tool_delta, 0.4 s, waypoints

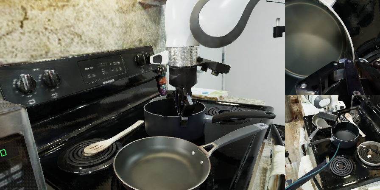R 99 234 523, -1 100 5, 13 5 -99, 4. Camera 364, -2 26 96, 100 9 0

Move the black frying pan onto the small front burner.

R503502501500500500535
